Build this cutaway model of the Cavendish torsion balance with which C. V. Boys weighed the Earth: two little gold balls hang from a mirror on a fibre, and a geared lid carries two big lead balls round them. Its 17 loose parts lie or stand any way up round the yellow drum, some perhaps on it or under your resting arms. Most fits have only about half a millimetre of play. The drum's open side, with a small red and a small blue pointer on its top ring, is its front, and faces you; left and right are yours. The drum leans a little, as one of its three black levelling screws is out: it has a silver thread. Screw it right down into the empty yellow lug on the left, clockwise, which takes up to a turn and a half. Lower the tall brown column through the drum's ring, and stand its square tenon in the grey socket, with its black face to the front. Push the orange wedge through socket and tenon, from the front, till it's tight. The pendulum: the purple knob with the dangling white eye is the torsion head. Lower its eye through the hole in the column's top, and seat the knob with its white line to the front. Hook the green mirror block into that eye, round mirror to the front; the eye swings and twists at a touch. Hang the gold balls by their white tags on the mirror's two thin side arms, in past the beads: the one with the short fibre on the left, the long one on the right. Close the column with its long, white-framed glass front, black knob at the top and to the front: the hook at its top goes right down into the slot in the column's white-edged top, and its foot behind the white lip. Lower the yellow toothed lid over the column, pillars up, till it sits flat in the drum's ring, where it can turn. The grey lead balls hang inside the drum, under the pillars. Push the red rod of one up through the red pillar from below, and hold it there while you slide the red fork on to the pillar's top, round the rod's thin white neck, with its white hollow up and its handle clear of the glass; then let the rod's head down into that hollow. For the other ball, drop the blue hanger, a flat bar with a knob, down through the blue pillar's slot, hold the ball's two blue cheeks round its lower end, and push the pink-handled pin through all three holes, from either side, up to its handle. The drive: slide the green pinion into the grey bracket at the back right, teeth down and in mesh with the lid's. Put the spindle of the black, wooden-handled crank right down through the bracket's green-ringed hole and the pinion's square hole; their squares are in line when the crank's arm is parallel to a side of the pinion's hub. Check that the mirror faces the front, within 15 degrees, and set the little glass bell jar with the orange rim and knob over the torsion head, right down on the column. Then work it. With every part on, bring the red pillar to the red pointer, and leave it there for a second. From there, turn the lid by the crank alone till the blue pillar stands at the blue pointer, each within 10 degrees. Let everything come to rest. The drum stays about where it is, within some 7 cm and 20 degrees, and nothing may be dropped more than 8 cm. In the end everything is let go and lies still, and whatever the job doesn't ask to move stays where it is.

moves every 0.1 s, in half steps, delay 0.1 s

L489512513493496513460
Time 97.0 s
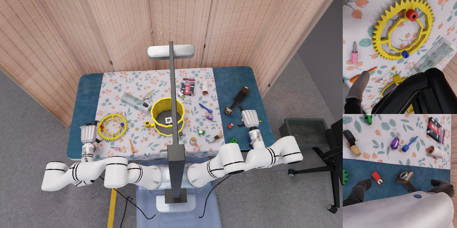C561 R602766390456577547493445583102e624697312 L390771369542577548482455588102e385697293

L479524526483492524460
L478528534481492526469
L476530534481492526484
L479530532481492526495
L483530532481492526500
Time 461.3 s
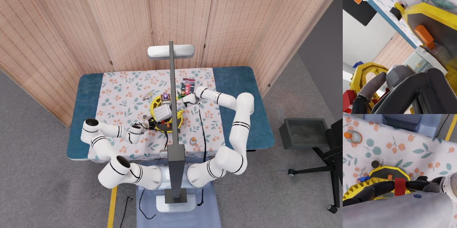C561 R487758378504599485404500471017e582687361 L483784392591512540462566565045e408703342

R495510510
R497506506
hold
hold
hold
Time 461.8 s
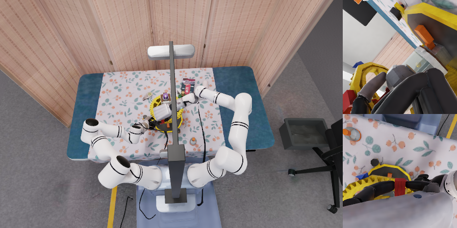C561 R487759379505599485404500471017e581688362 L483784392591512540462566565045e408703342

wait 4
R498502504 L500498500
R497504508 L502498500
R497502510
R497500512
R495500512 L504498498
R495498512
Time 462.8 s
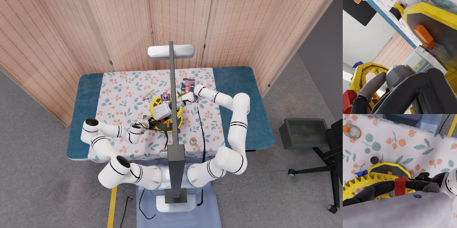C561 R486760382505599485404500471017e579689363 L483784392591513540462566565045e408703342

R495498512 L504498498
R495498514 L504498498
R495498514 L504498498
R494498516 L504498498
R497498510 L504498498
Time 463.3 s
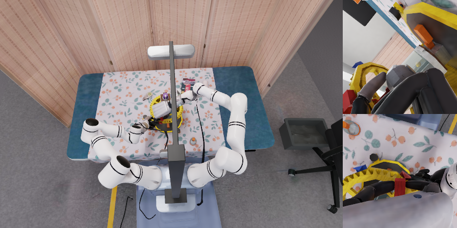C561 R485760384505599485404500470017e577690363 L482784392591513541462566565045e408703342

R500498504
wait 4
R498500502 L502502500
L502504500
R498502502 L502508500
R496502502 L500510500
L500508498
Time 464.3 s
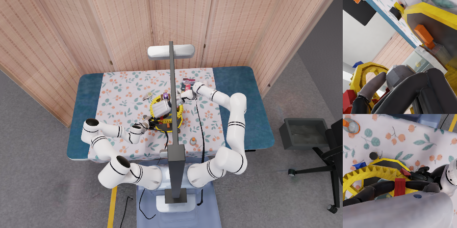C561 R485760385505599485404500471017e576690363 L483784392591512541462566565045e408703342

L500508498
L498508498
L498508496
L500506496
L498506496
L498508496
L498508496
L498506496
L498506496
L498508496
L500508496
L498506496
L498506496500500502519
L498508496500500502519
L500508496500502502508
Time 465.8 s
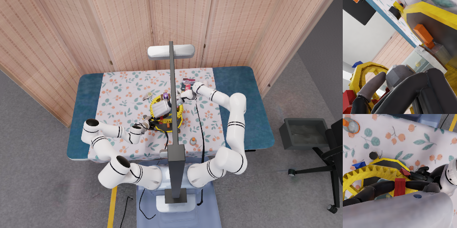C561 R485760385505599486404500471017e576690363 L483784392590512541462566565051e408704342

L500506496
L500506496
L500506496
L500506496
L500506496
L500506496
L500506496
L500506496
L500506496
L500506496
L500506496
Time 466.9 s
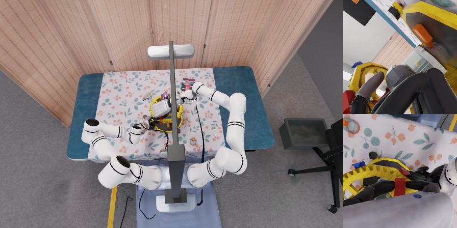C561 R484760385505599485404500471017e576690363 L483784393590512541462565565052e408704342

L500506496
L500506496
L500506496
L500506496
L500506496
L489504491
R498500498 L479502488
L473502487
